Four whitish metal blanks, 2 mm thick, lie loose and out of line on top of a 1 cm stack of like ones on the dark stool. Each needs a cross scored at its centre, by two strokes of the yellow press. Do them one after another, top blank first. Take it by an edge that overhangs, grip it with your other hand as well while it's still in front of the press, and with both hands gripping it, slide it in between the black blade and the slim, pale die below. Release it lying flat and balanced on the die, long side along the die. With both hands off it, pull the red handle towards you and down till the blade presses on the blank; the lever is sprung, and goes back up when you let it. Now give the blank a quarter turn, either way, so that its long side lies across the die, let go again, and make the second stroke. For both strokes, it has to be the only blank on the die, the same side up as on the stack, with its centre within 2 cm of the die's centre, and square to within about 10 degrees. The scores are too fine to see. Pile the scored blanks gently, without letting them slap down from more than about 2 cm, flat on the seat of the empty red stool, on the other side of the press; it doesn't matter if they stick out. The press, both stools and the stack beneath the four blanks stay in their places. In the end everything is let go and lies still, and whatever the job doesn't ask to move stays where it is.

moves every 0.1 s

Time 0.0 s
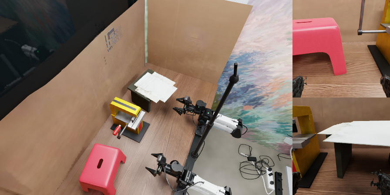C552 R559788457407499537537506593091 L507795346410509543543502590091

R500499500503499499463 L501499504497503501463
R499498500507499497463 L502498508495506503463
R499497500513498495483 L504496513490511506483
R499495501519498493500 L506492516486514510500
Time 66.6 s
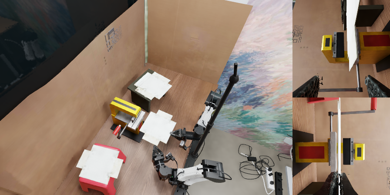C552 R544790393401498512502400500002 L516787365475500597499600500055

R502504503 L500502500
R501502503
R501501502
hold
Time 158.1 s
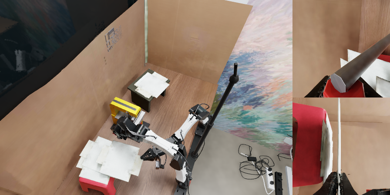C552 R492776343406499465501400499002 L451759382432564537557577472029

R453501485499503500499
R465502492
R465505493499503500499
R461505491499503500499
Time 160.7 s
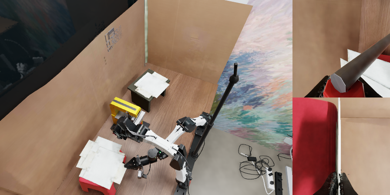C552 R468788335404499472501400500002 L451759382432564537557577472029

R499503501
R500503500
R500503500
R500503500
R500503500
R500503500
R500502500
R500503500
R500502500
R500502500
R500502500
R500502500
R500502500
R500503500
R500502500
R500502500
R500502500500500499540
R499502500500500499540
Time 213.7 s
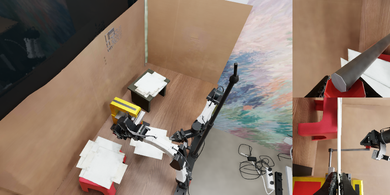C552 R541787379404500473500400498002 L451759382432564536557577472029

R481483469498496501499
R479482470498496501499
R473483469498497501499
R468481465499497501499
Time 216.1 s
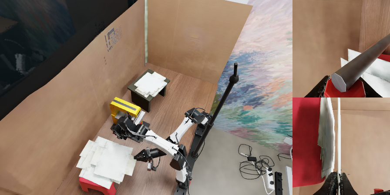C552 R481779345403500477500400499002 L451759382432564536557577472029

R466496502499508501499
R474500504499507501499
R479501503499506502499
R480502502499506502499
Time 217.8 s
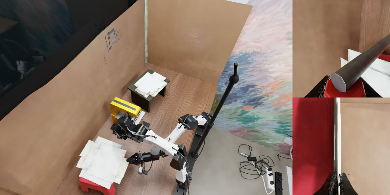C552 R470787344401499483501400500002 L451759382432564536557577472029

R494503504500503499499
R495503505500503499499
R496503505
R497503504
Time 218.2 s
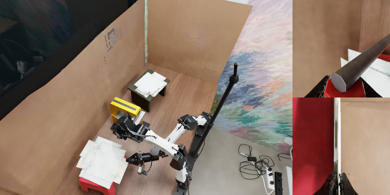C552 R470787344401499484501400500002 L451759382432564536557577472029

R498503505
R499503504
R499503504
R499503504
R499503503
R499503503
R499503503
R499503503
R499502503
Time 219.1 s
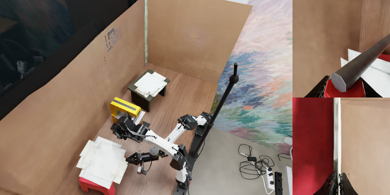C552 R469787345401499485500400500002 L451759382432564536557577472029

R500502501
R501502499
R501502498
R501502498
R501502498
R501502498
R501502498
R501502498
R501501498500500500540 L499500500500500499535
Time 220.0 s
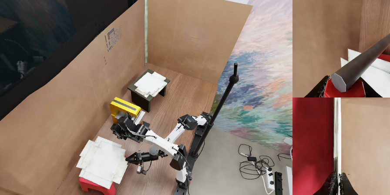C552 R469787346401500486500400500010 L451759382432564536557577472038

R501501498500500500540 L499500500500500499535
R501501496500499500540 L504495498500500500516
R501501494500497500540 L510489495
R508498495500497500533 L521481489
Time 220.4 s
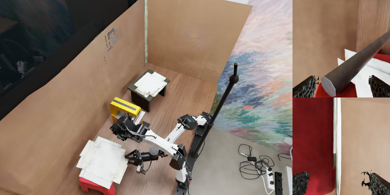C552 R469787347401500489500400500075 L452761381434566535559575470063

R514495496500497500514 L530472485
R526492500 L537465482502500503500
R534486502 L536466482502500503500
R533473500498498502500 L528477485
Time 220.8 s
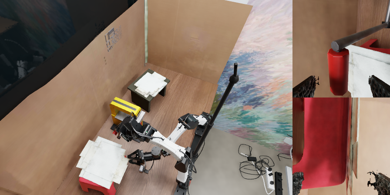C552 R474791348401503488497400498083 L460751376433565536558576471063

R531466498497498504500 L519489490
R528472500497499503500 L514495492
R526481502 L513496493
R524485502 L513494493
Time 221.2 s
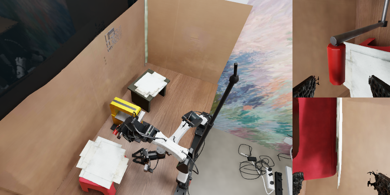C552 R480787348401501488499400499083 L463750375433565535559576471063

R521484501 L513492493
R517483500 L512492494
R516482500498498502500 L511494495
R517483500498498502500 L509496495
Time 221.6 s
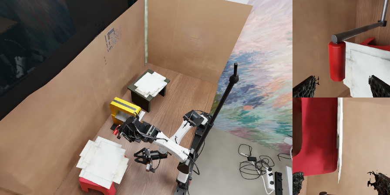C552 R483787349401502488498400499083 L464749374433565535558576471063

R518484500499498502500 L509496495
R518484499498498502500 L509496495
R516484498498498502500 L509496495
R513485499 L507496496
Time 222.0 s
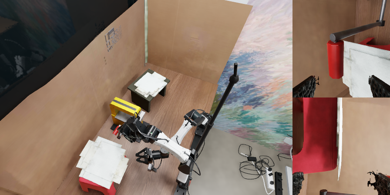C552 R486787349401501488499400499083 L465748374433565536558576471063

R511484499 L504498498
R510485499
R510484499 L499502500
R510484499 L499502500
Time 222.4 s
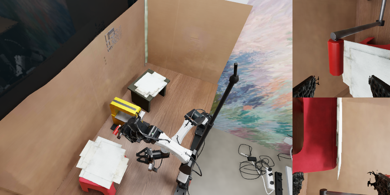C552 R487786349401501487499400499083 L466748373432564536558577472063

R508486498
R505492499
R502500500
R501504500
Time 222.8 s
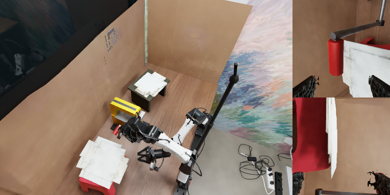C552 R488782349401499487501400501083 L466748373432564536558576472063

R500503500
hold
hold
hold
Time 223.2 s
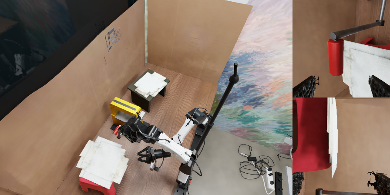C552 R488782349401499487501400501083 L466748373432564536558576472063

hold
hold
hold
hold
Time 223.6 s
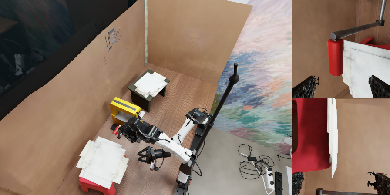C552 R488782349401499487501400501083 L466748373432564536558576472063

hold
hold
hold
hold
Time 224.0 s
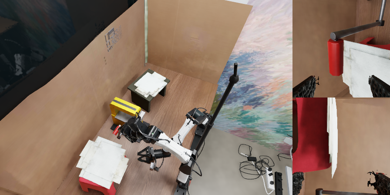C552 R488782349401499487501400501083 L466748373432564536558576472063

done
